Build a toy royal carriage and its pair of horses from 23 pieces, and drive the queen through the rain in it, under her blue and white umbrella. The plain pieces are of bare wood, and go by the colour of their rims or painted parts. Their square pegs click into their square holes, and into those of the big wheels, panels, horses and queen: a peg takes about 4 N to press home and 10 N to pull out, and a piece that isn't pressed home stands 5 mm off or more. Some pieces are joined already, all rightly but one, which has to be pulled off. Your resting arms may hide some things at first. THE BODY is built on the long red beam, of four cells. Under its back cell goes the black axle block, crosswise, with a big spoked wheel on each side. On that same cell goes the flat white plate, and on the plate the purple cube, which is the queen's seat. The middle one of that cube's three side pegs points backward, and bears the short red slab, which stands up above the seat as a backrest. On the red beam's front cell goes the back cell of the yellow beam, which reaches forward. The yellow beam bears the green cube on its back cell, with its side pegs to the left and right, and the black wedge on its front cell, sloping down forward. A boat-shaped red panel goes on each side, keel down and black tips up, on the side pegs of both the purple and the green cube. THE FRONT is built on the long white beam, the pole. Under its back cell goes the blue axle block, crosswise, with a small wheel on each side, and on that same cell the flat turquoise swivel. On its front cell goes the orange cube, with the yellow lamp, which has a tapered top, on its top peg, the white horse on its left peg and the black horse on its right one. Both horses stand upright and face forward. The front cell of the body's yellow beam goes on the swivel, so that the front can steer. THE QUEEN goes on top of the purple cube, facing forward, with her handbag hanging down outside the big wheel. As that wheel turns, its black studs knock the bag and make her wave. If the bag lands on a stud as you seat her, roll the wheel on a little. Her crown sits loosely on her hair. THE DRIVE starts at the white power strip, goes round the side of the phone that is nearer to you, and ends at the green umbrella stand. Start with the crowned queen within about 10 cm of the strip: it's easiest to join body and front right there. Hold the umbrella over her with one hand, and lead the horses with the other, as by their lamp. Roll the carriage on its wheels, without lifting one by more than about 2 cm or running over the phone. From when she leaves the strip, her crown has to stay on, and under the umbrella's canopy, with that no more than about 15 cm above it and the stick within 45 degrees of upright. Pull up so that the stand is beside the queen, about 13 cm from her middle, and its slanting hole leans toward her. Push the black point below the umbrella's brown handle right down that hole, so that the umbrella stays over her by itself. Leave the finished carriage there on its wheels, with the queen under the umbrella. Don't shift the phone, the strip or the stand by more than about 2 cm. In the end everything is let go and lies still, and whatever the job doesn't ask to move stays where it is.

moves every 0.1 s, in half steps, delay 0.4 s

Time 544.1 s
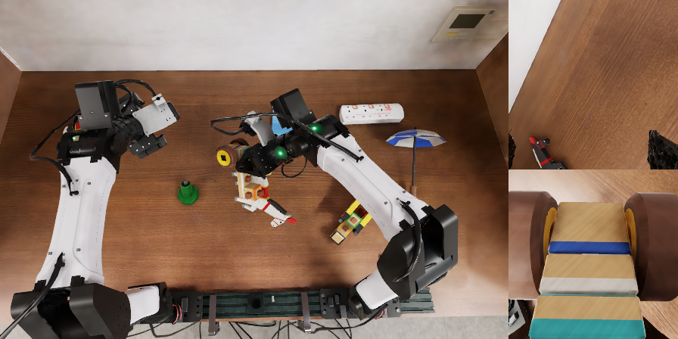C567 R496667325430571500554554564031 L442656349511574567550554432082

L457528525490472478500
L450530527488470478500
L459526525491476481500
L451536523489474480500
L445538523489470480500
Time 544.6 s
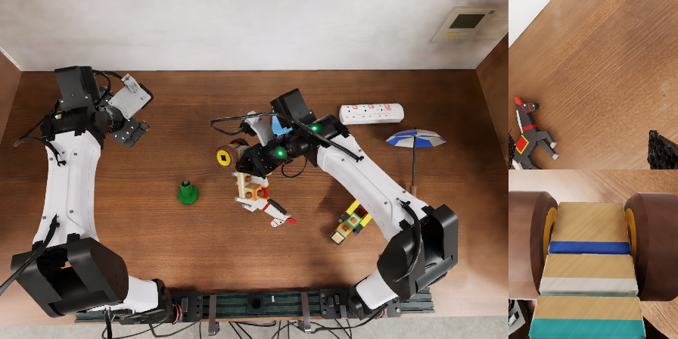C567 R496667325430571500554554564031 L427661356502579561574540446082

L456532522492476483500
L451540519491472481500
L444542519490470478500
L453536519493474481500
L447546516491472481500
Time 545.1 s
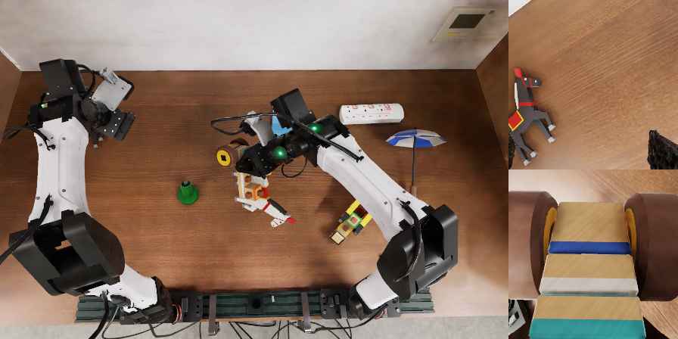C567 R496667325430571500554554564031 L416665359497582557586532460082

L445548515491470481500
L456542516493474481500
L447550509491472481500
L443554508491468481500
L451548511495472482500
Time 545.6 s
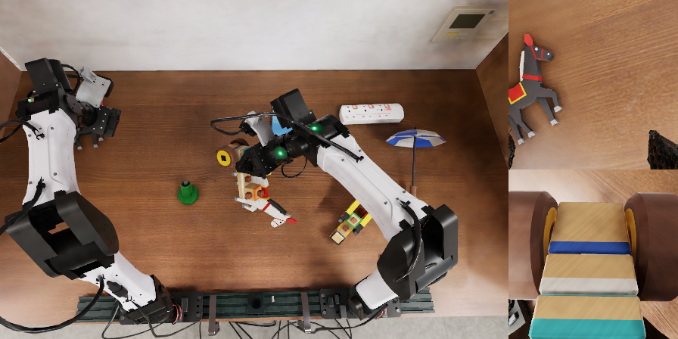C567 R496668325430571500554554564031 L405670361492585552595523477082

L448556506493470481500
L444558504493470481500
L451554504494472484500
L448562499493470481500
L444566498493470481500
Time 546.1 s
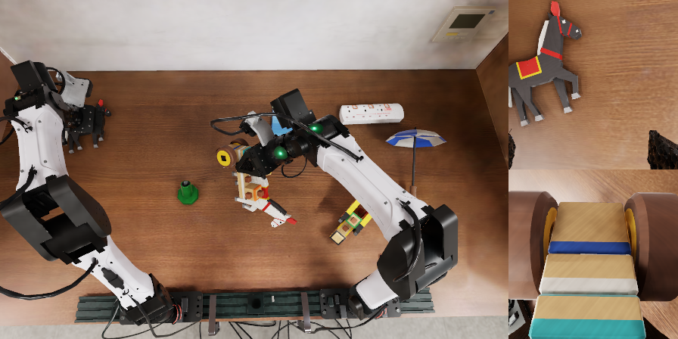C567 R496668325430571500554554564031 L392677362488588546599515497082

L449560502495472482500
L447570495493470481500
L453570497494472484500
L455568497494474484500
L471556498496482486500
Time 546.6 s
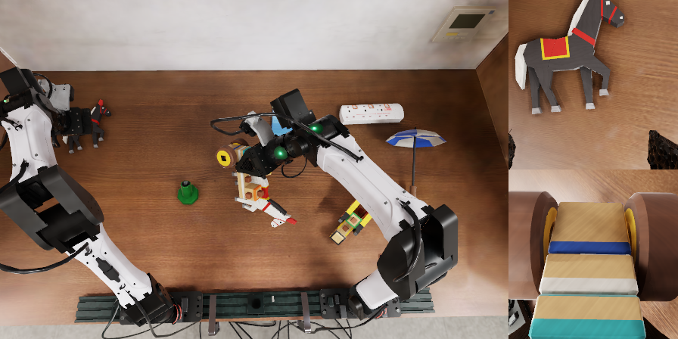C567 R496668325430571499554554564031 L380685361485590540598509518082

L479550502498486487500
L484548504499488489500
L486550506499490489500
L486552504499492489500
L488546507498494491500
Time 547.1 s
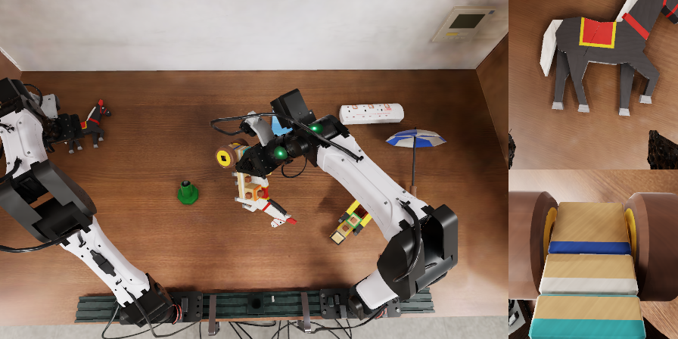C567 R496668325430571499554554564031 L370693359483593534594504535082

L491540510500498492500
L496538513502500494500
L498540514502502494500
L500546513500502492500
L503548509498502491500
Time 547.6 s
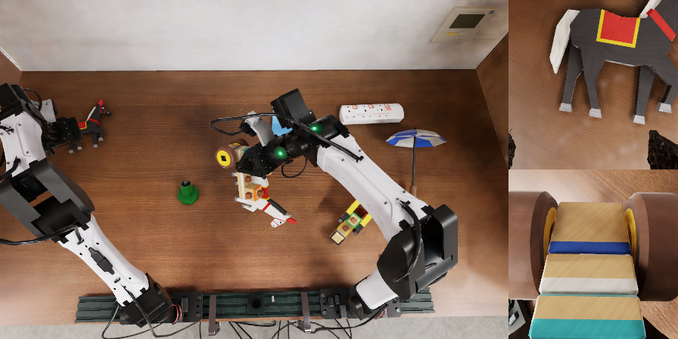C567 R496668325430571499554554564031 L367698358484594531591502541082

L504544507498502491500
L504534507500502492500
L504530507500502494500
L504532507500502494500
L504530507498502491500
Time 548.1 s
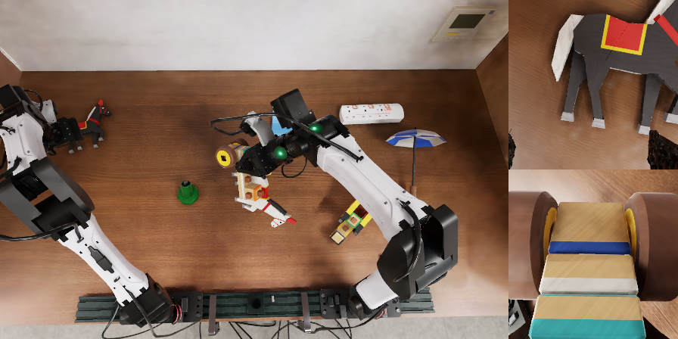C567 R496668325430571499554554564031 L366700360483593532591502542082

L507532506498502491500
L507532506498504491500
L507532504498504491500
L507532504498504491500
L507532504498504491500
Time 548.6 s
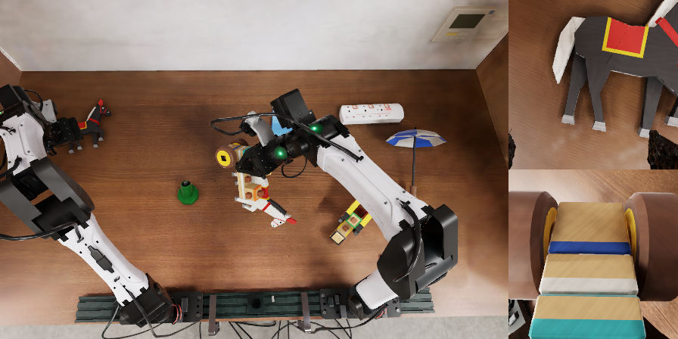C567 R496668325430571499554554564031 L366700360483593532591502542082

L507532504498504493500
L507532504498504493500
L505526504498502493500
L505520504500502494500
L505520506500502494500
L505518504500502494500
L505518504500502494500
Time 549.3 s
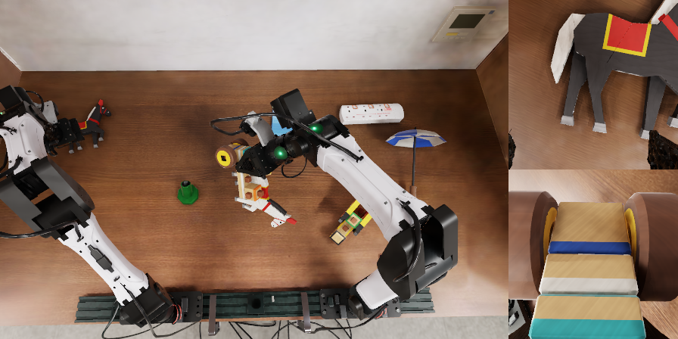C567 R496668325430571499554554564031 L366702360483593532591502542083

L505518504500502494500
L505518504500502494500
L505518504500502494500
L505516504
L505508504
L503502503
L501498504
L501498502
hold
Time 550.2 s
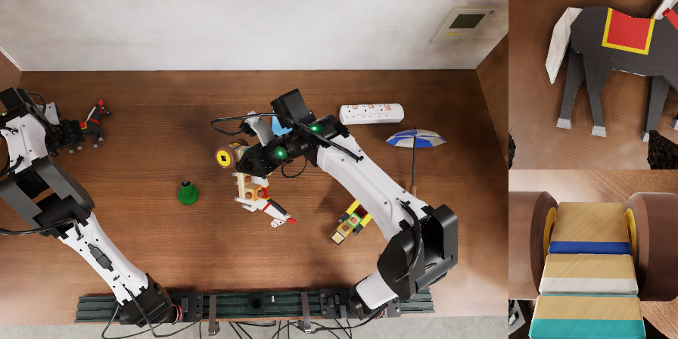C567 R496668325430571499554554564031 L366704360485594531591501542083

hold
hold
L500516506502502501477
L497528512502502501477
L497536510502500501490
L502542507
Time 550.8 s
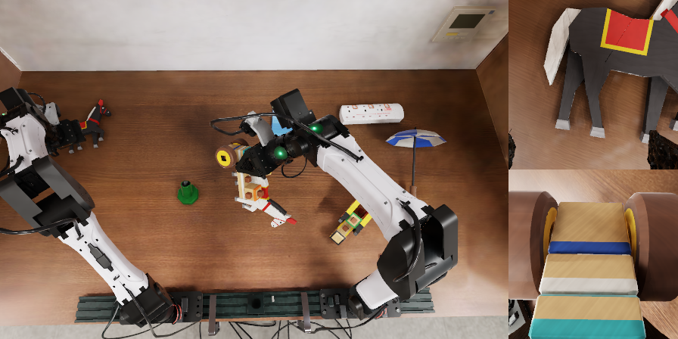C567 R496668325430571499554554564031 L366704360485594531591500542083

L503536505
L506536502
L506536502
L506526502
L506524502
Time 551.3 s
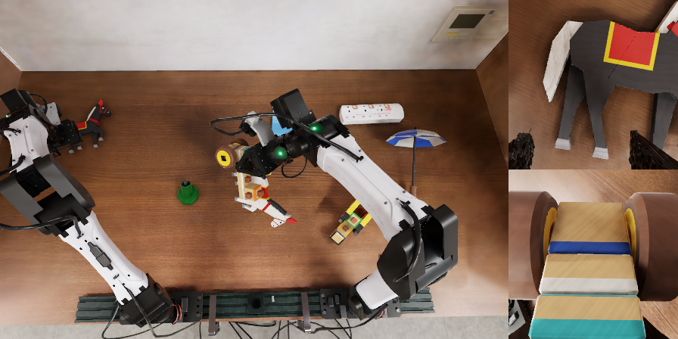C567 R496668325430571499554554564031 L365707363484593533591500542060

L505526504
L505526506
L504522501
L504514501
L503506503
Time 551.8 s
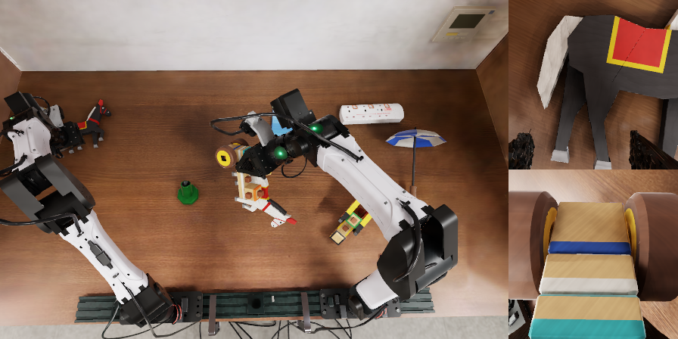C567 R496668325430571499554554564031 L364711363484593533591500542060

L503506503
L503506503
L503506503
L503506503
L504506501
L504508499
L503508497
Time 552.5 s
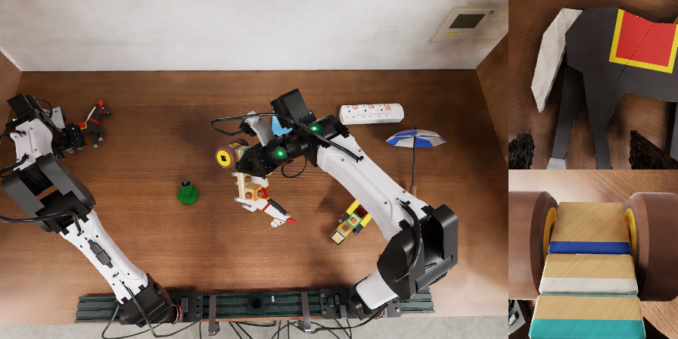C567 R496668325430571499554554564031 L364713363485593532591500542060

L503508497
L503508497
L503508497
L505508497
L503508497
L503508497
L503508497
L503508497
L503508497
L503508497
L503508497
L503506497
L502504499
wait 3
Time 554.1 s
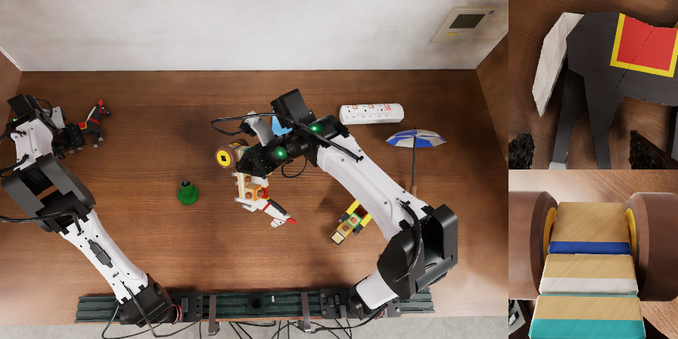C567 R496668325430571499554554564031 L364714363485593533591500542060

hold
L500500500502500501460
L500500500502500501460
L502498499500500500461
L503498497500500500466
L503498497500500500466
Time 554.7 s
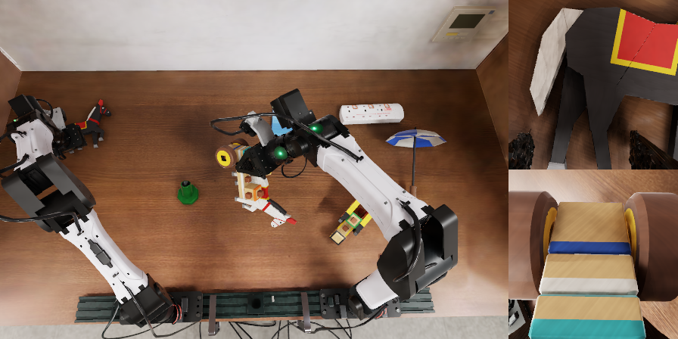C567 R496668325430571499554554564031 L364714363485593533591500543050

L503498497500500500466
L503498497
L503498497
L503498497
L503498497
L503498497
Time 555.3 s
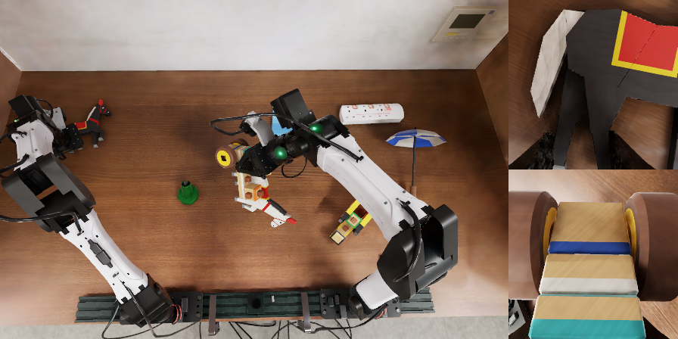C567 R496668325430571499554554564031 L364714364484593533590500543035

L503498497
L503498497
hold
hold
hold
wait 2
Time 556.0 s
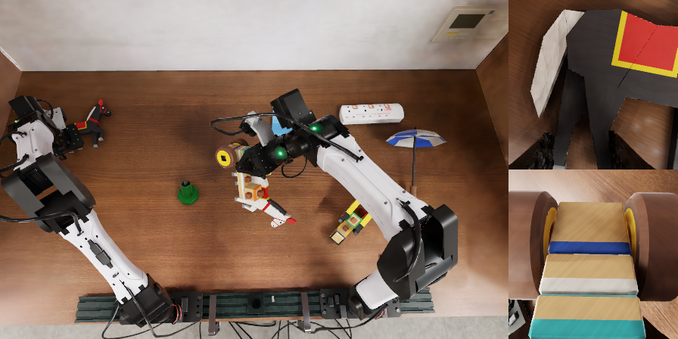C567 R496668325430571499554554564031 L364714364484593533590500543035

hold
L509486490498506499490
L518474482498510499490
L533466466500524500490
L547460455501536502490
L534462468505532504490
L533462474508538507490
L536460469510544507490
L530458476509538505490
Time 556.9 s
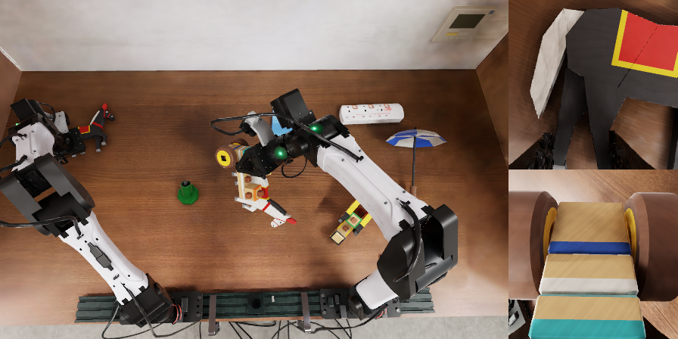C567 R496668325430571499554554564031 L369714358488594531592499539035

L530460477510540507490
L530464476512542508490
L525462480512536508490
L520466487512534508490
L515470492514532508490
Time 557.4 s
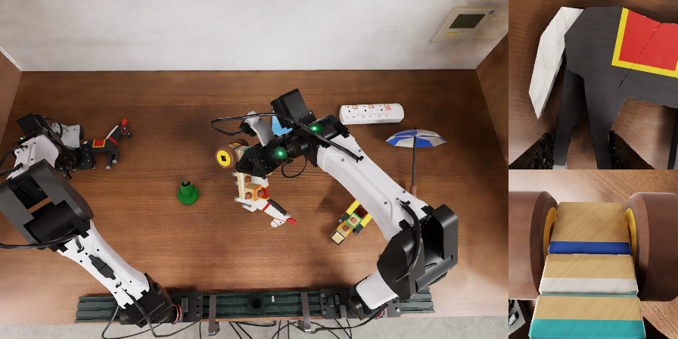C567 R496668325430571499554554564031 L379714348496595530598498519035

L515472490513530506490
L509474497513526506490
L506478500513520506490
L506482502511518505490
L506484502510516503490
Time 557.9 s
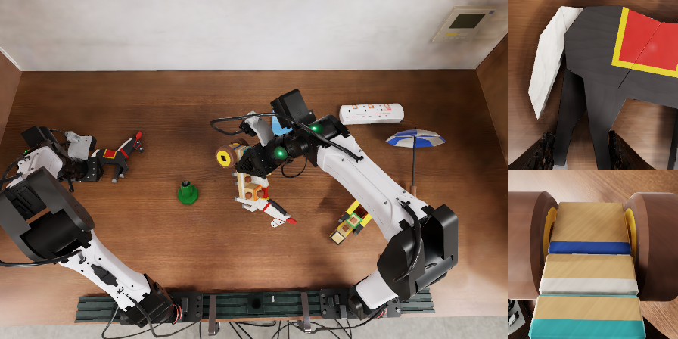C567 R496668325430571499554554564031 L387714339502595531600498500035

L504488501508514502490
L503488503508510502490
L503492503508508502490
L501498502506508500490
L503500503504508499490
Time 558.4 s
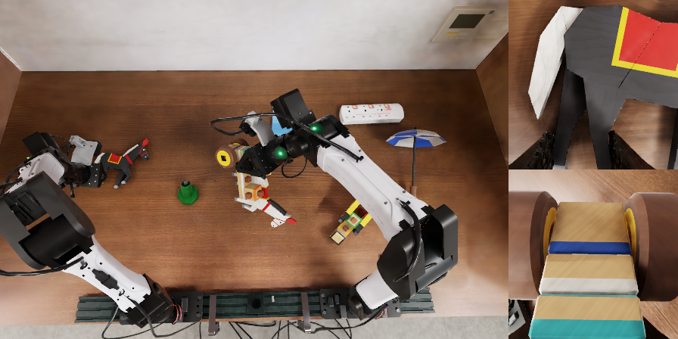C567 R496668325430571499554554564031 L389714337504594533600499490035

L503500505504506499490
L501500504504506499490
L501500502502504499490
L501500504
L501500504502504499490
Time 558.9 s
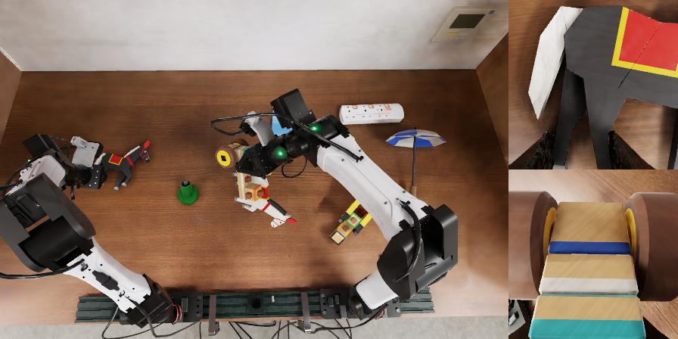C567 R496668325430571499554554564031 L390714336503594534599501487035

hold
hold
L501500504
L501500504
L501500504
L501500504
L501500504
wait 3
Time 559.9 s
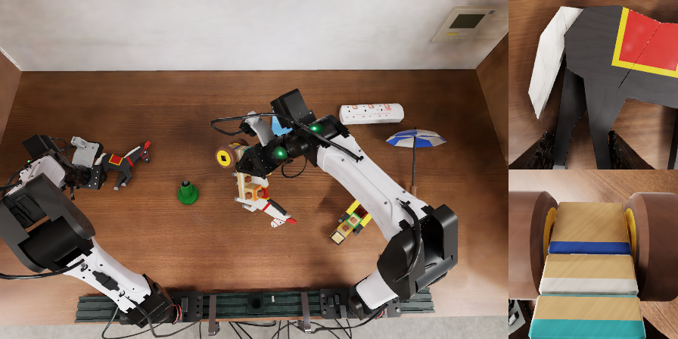C567 R496668325430571499554554564031 L390714336504594535599501486035

L499500504502500499533
L499500504502500501533
L499500502500500500526
L496500501
L494500500
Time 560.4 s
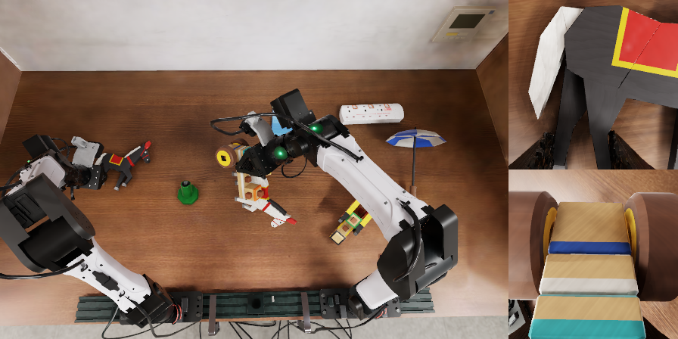C567 R496668325430571499554554564031 L390714336505593535599501485038

L492500500
L492498500
L494498500
L492498500
L492498500
L492498500
L492498500
L492498500
L494498500
L494498500
L494498500
L494498500
L494498500
L494498500
L492474491
L493450481501498504500
L492426483500488500500
L490404493501476498500
L485404514503464497500
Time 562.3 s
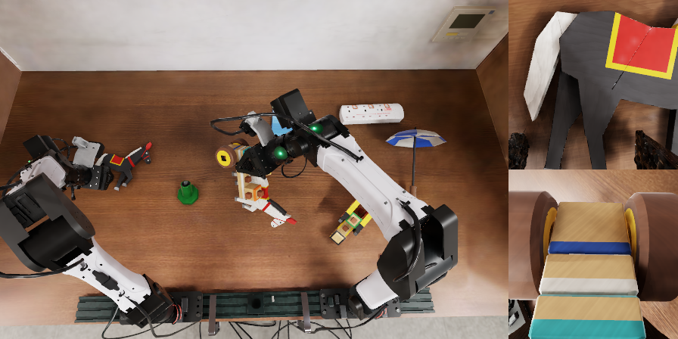C567 R496668325430571500554554564031 L391714337506593536599499485067

L485414529503456497500
L491434531499450496500
L499444531498448493500
L507454533496446493500
L507462531494444492500
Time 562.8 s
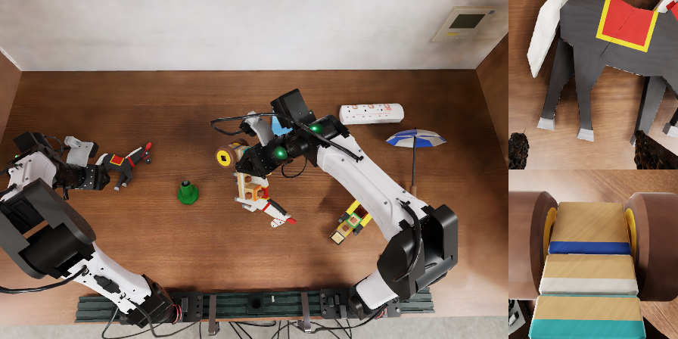C567 R496668325430571499554554564031 L391707332509595529600493495067

L508470529492444491500
L510478528492444491500
L510484528490444491500
L511486526490442491500
L510486528492442493500
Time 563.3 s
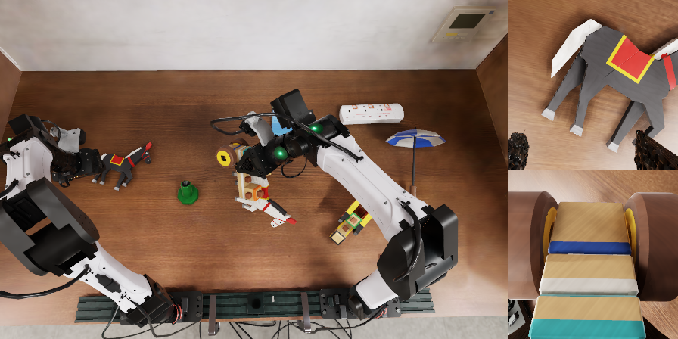C567 R496668325430571500554554564031 L392698337505597524595488528067

L512486529491442495500
L513488527492442498500
L513490527492442498500
L514492525492442500500
L513494527492440500500
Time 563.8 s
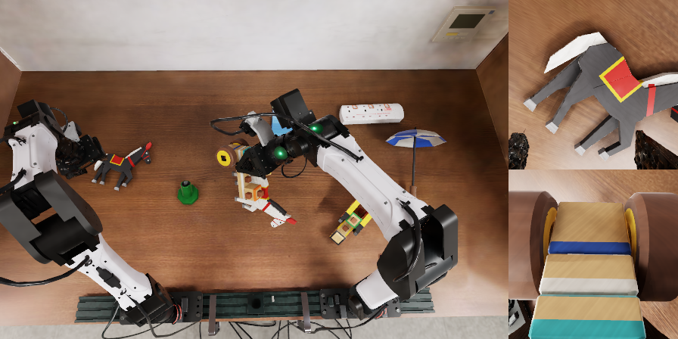C567 R496668325430571500554554564031 L394697340504598518582486555067

L515498525491440502500
L515502525493440502500
L512510522495448503500
L509516517497456503500
L507516512497466503500
